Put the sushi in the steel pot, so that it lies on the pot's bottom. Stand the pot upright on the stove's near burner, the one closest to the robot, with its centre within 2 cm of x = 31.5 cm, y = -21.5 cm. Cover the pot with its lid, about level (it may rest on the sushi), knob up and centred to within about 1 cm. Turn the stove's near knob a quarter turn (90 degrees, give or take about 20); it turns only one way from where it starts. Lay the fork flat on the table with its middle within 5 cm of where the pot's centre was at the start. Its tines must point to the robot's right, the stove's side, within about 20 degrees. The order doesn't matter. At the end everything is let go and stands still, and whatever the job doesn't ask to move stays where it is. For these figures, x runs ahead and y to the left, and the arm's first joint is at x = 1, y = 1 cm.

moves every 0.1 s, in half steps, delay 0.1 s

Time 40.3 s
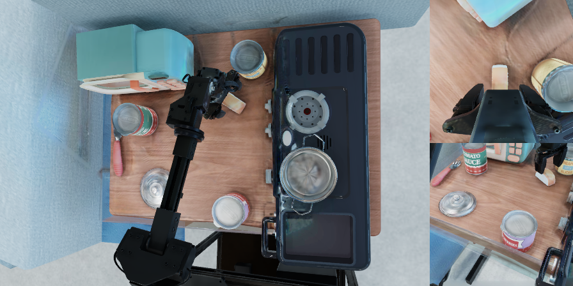C573 R455679274501600500447501415050

R488532501
R488518501500498500460
R488508501500498500460
R488502501500496502464
R490500501500496502476
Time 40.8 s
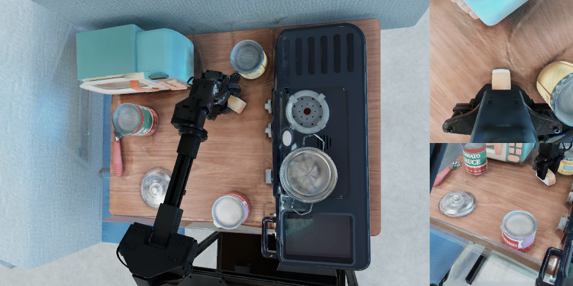C573 R455684274501600500446500416025

R490500501500498502476
R490500503500498500476
R506474498
R520448495502498502490
R539420474502504502490
R551404451502512502490
R576394432506518502490
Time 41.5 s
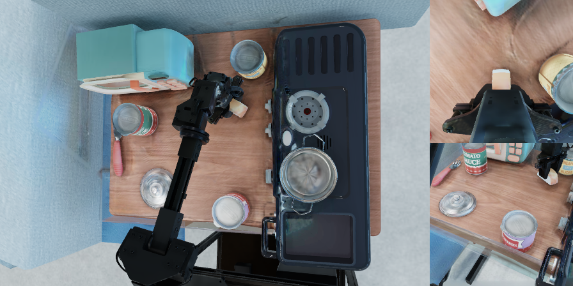C573 R458678270500600497446498416025

R591408417504520500490
R595418409502522500490
R595422407504522500490
R591428411504522500490
R585436413504522500490
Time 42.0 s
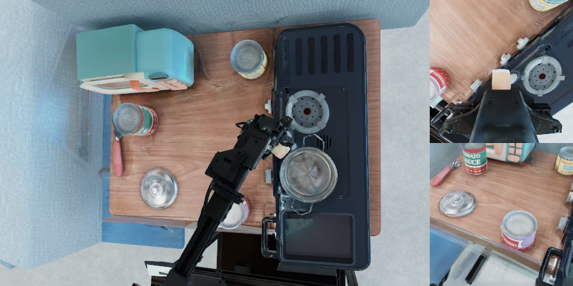C573 R485659247500600498430499428025

R563470436506516500490
R544500457506510498490
R519526481502502500490
R500538498
R496524502
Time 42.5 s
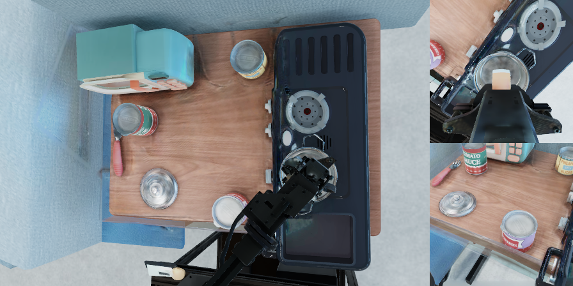C573 R495660237501600498424500435025

R496502502
R498496504
R496498504
R496498504
R496498504
R496498504
R496498504
R496498502
R496498504
R498498504
R496498502
R496498502
R498498504
R487506513500498502490
R477516523
R483530519
R487540513
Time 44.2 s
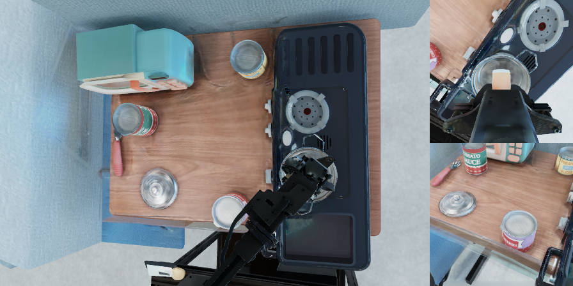C573 R495664239502600500425501434025

R492538502
R498532498
R498518500500500502514
R496508502500500502509
R496502504500498502506
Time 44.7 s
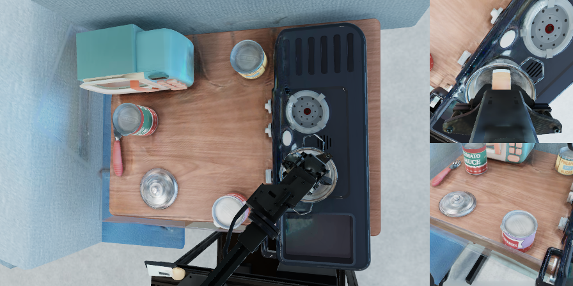C573 R494670239502600499425500434030

R496502504
R494502504
R494500504
R496476502502500500500
R496450502
R470424500502502498500
R444406501
R401426494506506498508
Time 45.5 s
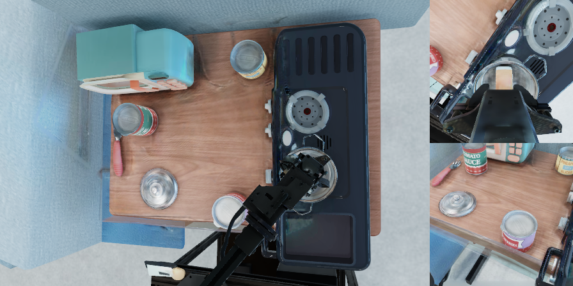C573 R490661237500600497422498437033

R367466485504508498508
R353494480502508500500
R355504484506508498500
R355506482508508498500
R353508480506506500500
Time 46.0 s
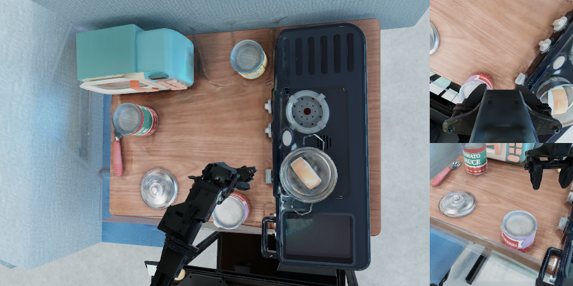C573 R456661233499600498413498450041

R355508478504506500500
R355510478504506500500
R361514478504504500500
R367516477504502500500
R399534482502500500500
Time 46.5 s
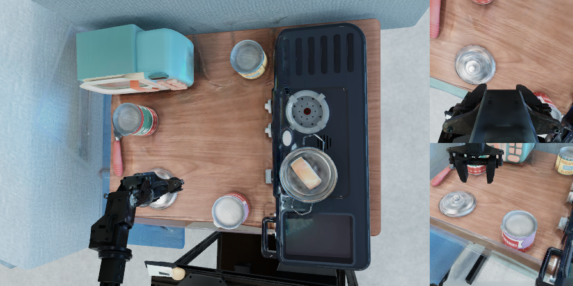C573 R422666228498600499407498463041

R427552484500496500500
R463554488496498500500
R485552491494500500500
R496528496
R498510496
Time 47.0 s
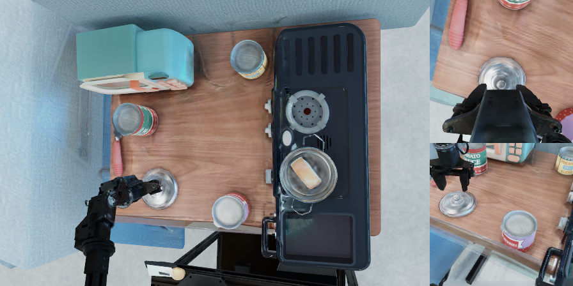C573 R413675226498600500407498462041

R496502496
R496502496
hold
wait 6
R500514500500498500500
R502526498
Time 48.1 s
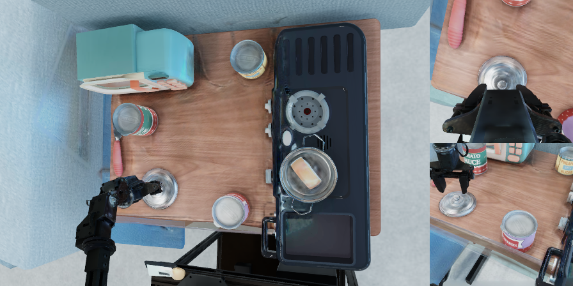C573 R413677226498600500407498462041

R502534496
R502534496
R502520498498500498460
R502508498498500498460
R500502500500500500474
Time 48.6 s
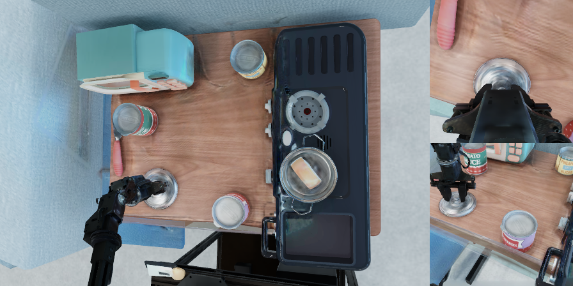C573 R413683226498600500407498462016

R500500500500500500485
R500500500500498500485
R500500500500500500485
R510478505
R519454509502500500490
R543424512
R563398516506502502490
R598406525510506503490
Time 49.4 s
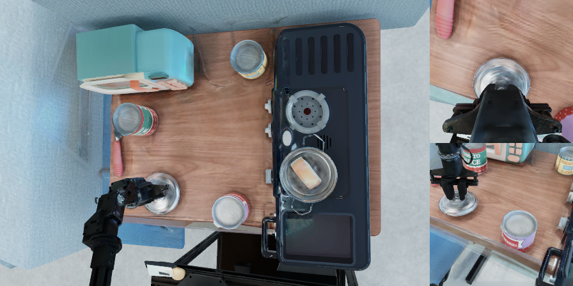C573 R417676225500600495408498460016

R622426527508504504490
R640442524504508502490
R643446522506510500490
R647452520504508500490
R647460520502508500490
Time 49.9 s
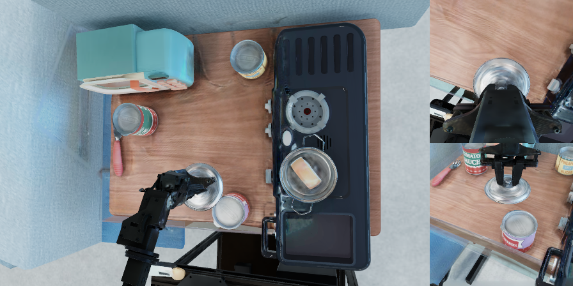C573 R448661231499600499409499459016

R647464518500508500490
R645468514498508502490
R639470514500508502490
R635476512
R601504506
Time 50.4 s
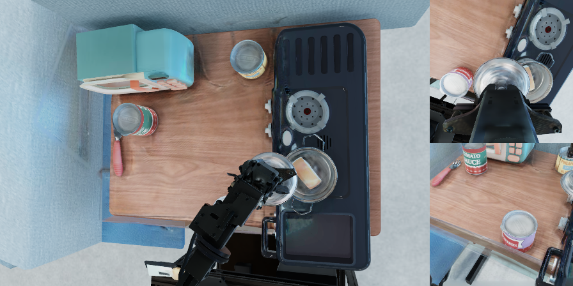C573 R482651236500600500408500461016

R570528500
R534540498500500500490
R514544499
R506524498
R502508496
